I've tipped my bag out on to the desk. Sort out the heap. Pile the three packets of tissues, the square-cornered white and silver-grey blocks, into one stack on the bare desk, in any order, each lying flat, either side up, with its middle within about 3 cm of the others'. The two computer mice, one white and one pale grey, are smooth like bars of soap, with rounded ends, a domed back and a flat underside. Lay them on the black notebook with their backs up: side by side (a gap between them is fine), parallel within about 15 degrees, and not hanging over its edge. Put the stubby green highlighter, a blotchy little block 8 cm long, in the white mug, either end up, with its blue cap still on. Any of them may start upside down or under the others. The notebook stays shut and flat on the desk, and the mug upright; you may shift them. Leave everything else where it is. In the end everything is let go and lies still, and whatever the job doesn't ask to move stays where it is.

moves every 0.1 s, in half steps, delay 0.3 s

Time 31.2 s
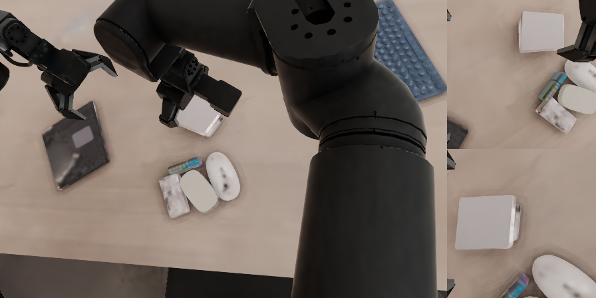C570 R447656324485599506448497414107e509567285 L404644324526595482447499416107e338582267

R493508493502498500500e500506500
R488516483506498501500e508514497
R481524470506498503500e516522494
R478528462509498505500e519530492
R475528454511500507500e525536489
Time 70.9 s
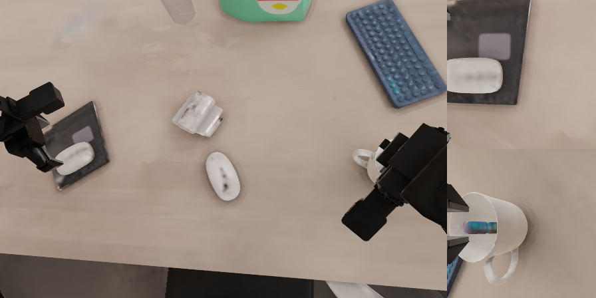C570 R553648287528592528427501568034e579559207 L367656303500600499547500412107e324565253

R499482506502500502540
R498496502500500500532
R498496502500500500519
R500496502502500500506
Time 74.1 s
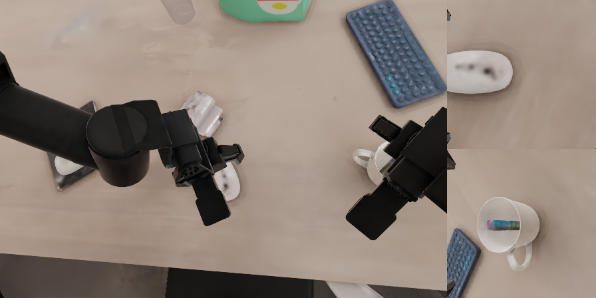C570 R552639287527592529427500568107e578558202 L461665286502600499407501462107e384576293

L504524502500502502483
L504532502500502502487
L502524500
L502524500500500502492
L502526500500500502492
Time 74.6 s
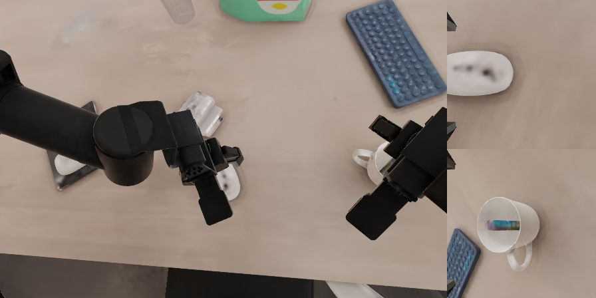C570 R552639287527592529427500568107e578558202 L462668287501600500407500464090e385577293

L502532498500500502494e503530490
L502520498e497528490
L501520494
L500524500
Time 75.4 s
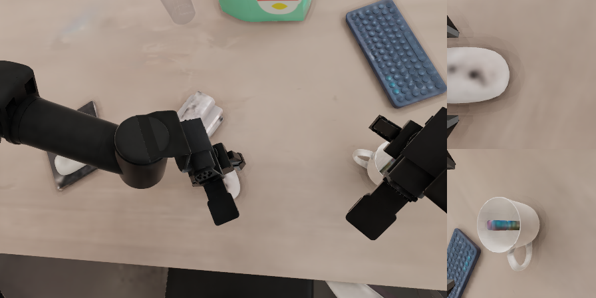C570 R552639287527592529427500568107e578558202 L462678287499600500407499464083e387584291

L500506496500500498460e493514493
L500502496498500500460
L500500498498500500460
L500500498498500500460
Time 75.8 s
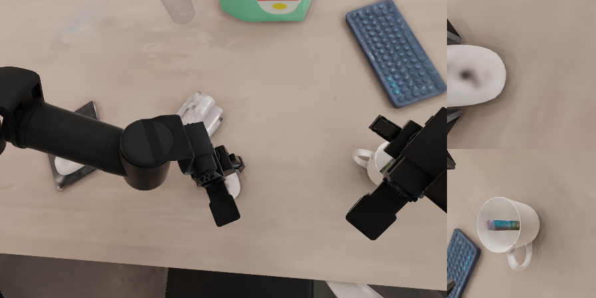C570 R552639287527592529427500568107e578558202 L462680288500600501407500464060e388586290

L502500498500500500460
L500488500
L500476500
L500478502
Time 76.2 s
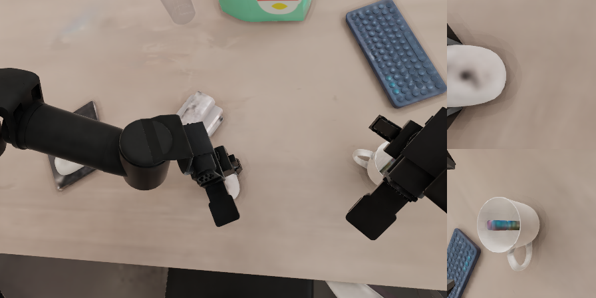C570 R552639287527592529427500568107e578558202 L462680287499600500407499464060e387586290

L500478504
L500474502
L500468504e488496501
L500466502e486498499
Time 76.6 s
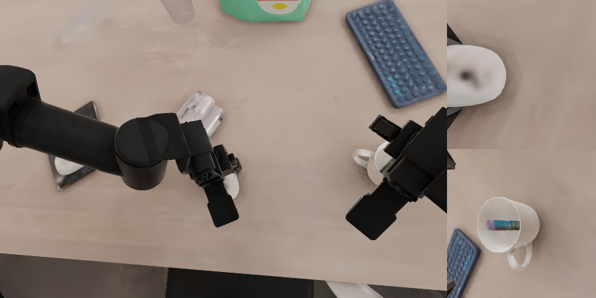C570 R552639287527592529427500568107e578558202 L462676287499600500407499464060e386585290

L500468500
L502472500
L500470504
L500468502
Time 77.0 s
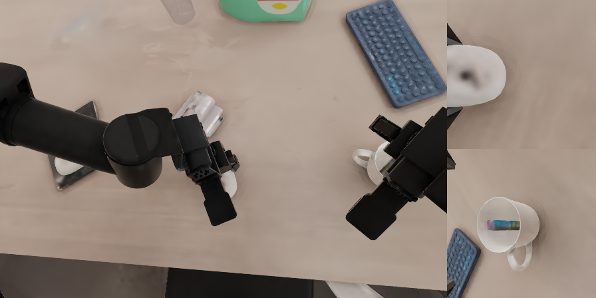C570 R552639287527592529427500568107e578558202 L462670287499600500407499464060e384584291

L500468502
L500468502
L500468504
L500468504
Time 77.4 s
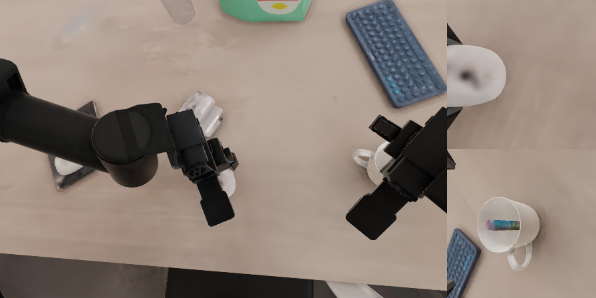C570 R552639287527592529427500568107e578558202 L462664287499600500407499464060e384581291

L500468502
L500470502
L500482502e494502499
L500494502e496506496
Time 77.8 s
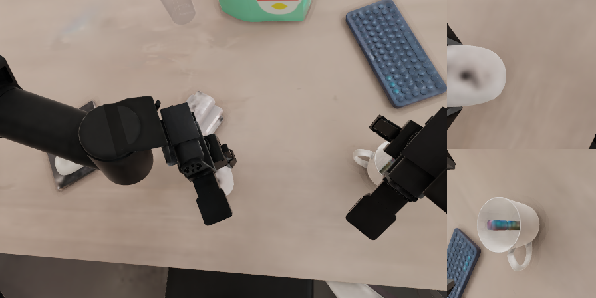C570 R552639287527592529427500568107e578558202 L462659287499600500407499464060e383579292

hold
hold
hold
L497498508498492498490e490504497
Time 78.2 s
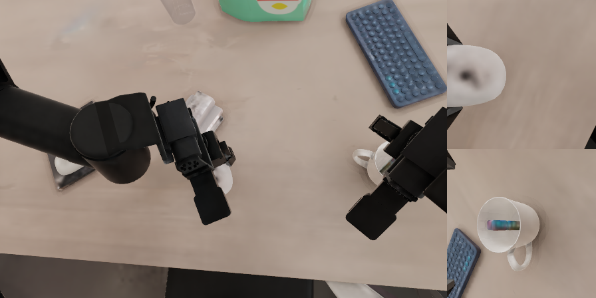C570 R552639287527592529427500568107e578558202 L462656287499600500407499464060e381579292

L489496529495474490490e467516489
L468498560490448485490e433532475
L431502590488424481490e405542457
L383510613488406483490e383544438
L324518623491394489490e371536421
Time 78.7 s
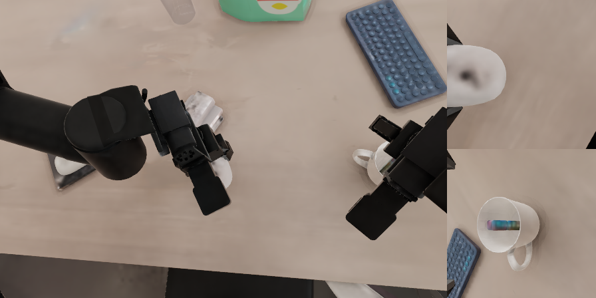C570 R552639287527592529427500568107e578558202 L460656293505600497415503448060e374582288

L266524614496390498490e368520405
L220522591499390510490e373500396
L198512557504398518490e387482395
L203494526506410523490e403466401
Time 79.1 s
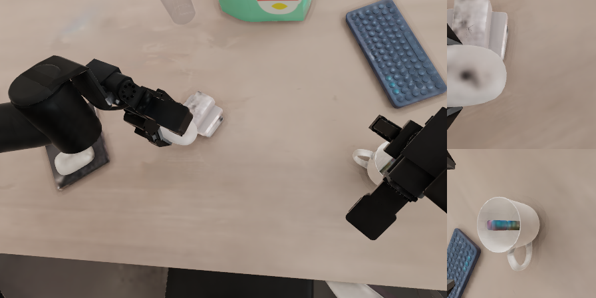C570 R552639287527592529427500568107e578558202 L426659317515599500472504404060e351587275

L237476501507426525490e423456417
L300468488506448521490e448460439
L380476488503470514490e470472463
L455492495500488504490e489490487
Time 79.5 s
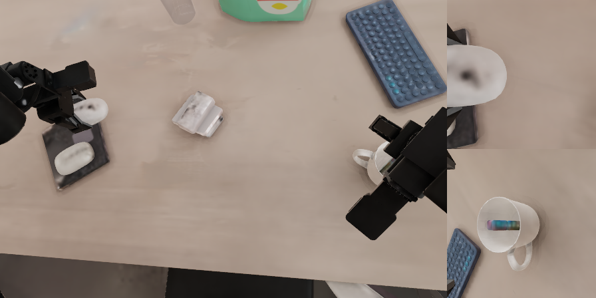C570 R552639287527592529427500568107e578558202 L367658324497600508535509407060e332583257

L492500499
hold
hold
hold
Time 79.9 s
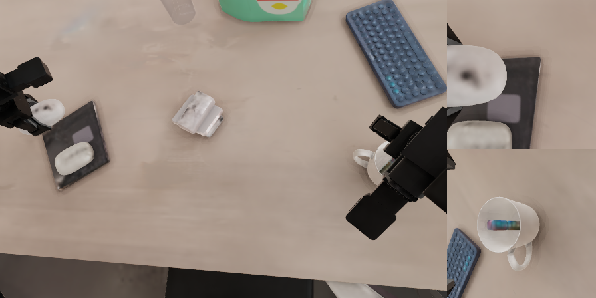C570 R552639287527592529427500568107e578558202 L353655322490599509546512412060e327579251

L500510500498500498490
L504522498
L506530497496500496490
L508526497495500494490
L504526498495500494490
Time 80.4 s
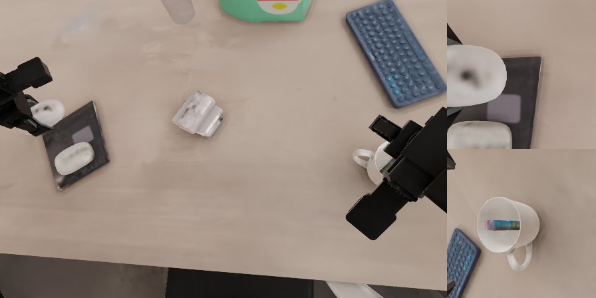C570 R552639287527592529427500568107e578558202 L352657322490599508547512412060e327580251

L506528497495500494490
L508530497495500494490
L506526497
L506526497498500496490
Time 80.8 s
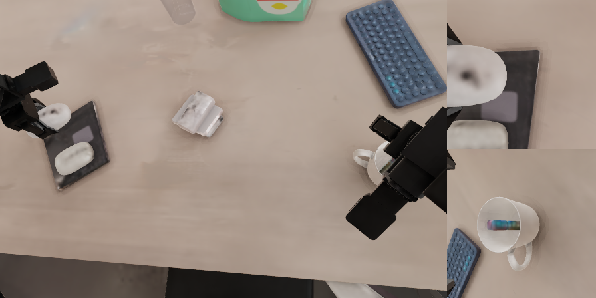C570 R552639287527592529427500568107e578558202 L353663321494600505547507412060e328582251

L506530497496500496490
L504532500
L504524498
L504524498
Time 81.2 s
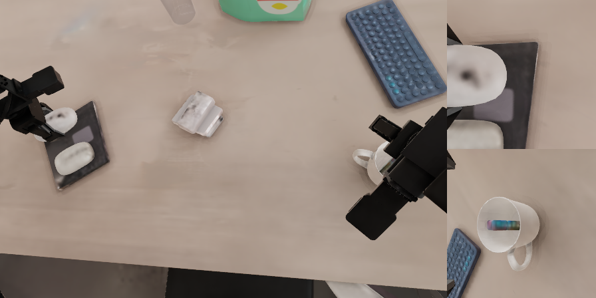C570 R552639287527592529427500568107e578558202 L354668321497600503547504412060e329584251

L504528500498500498490
L504526498
L502522498
L502522498
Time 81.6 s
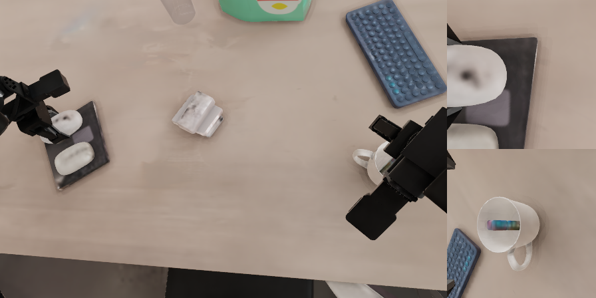C570 R552639287527592529427500568107e578558202 L355673321498600502547503412060e330587252

L502514498500500500517
L502506498500500500517
L504502500500500500515
L504502500500500500505
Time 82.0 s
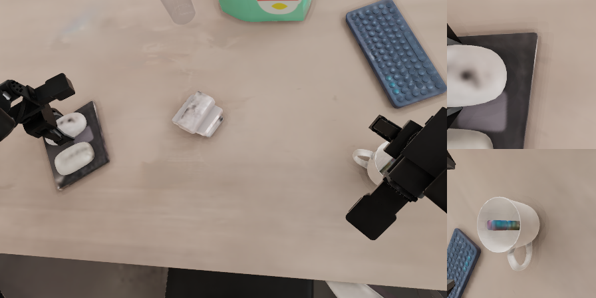C570 R552639287527592529427500568107e578558202 L354677321498600501547502412061e331588252

hold
hold
hold
L500488500
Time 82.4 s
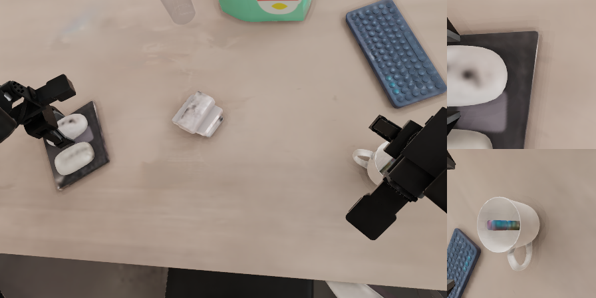C570 R552639287527592529427500568107e578558202 L355677321497600502547503412076e331588252

L500476500
L498468500
L498472502
L498472502500500500511
L498468502500500500511
L496466502500500500508
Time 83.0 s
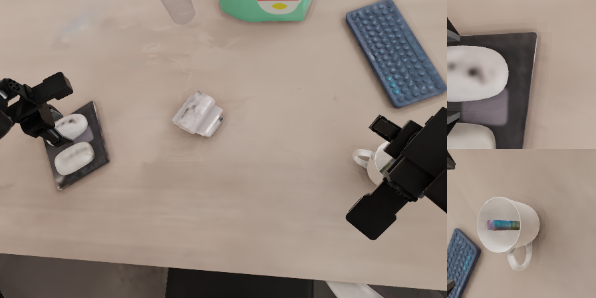C570 R552639287527592529427500568107e578558202 L355672321498600501547502412076e330586252

L496468502
L496468502
L498476502
L498476502502500500520
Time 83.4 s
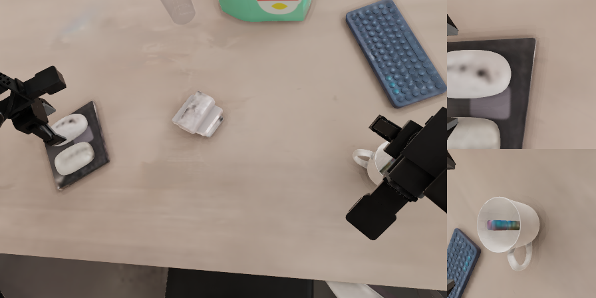C570 R552639287527592529427500568107e578558202 L355666321498600501547502412087e329584252

L498472500500500500520
L496466500500500500515
L496466502
L496468500
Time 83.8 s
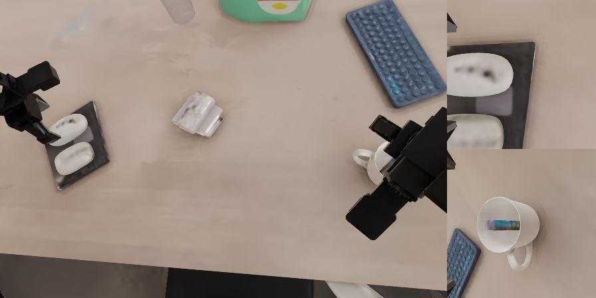C570 R552639287527592529427500568107e578558202 L355661321498600501547501412103e328581252

L498476502
L498488502
L498496500
hold
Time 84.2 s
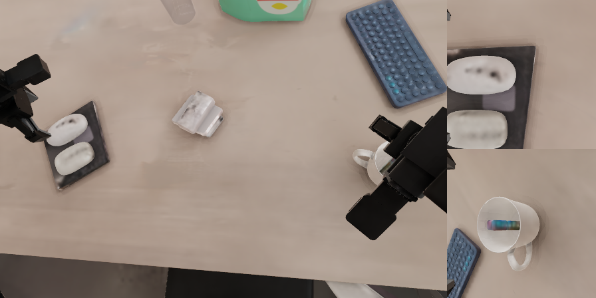C570 R552639287527592529427500568107e578558202 L355656321498600501547502412107e327579252

hold
hold
hold
hold
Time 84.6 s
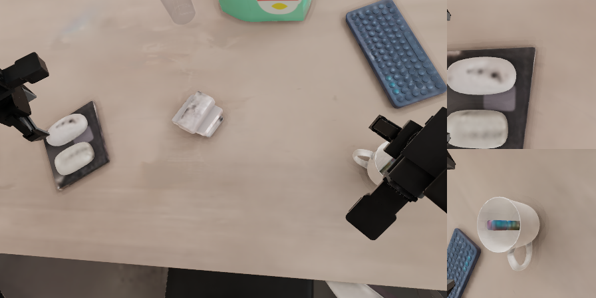C570 R552639287527592529427500568107e578558202 L355655321498600501547502412107e327579252

hold
hold
hold
hold
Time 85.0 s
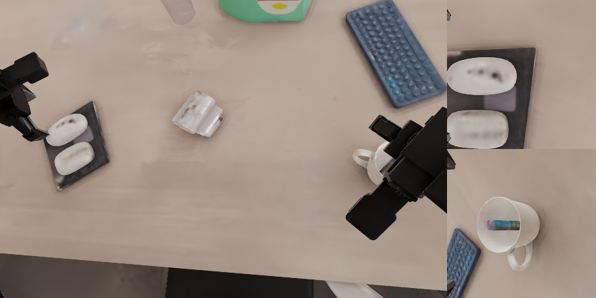C570 R552639287527592529427500568107e578558202 L355655321498600501547502412107e327579252

hold
hold
hold
hold
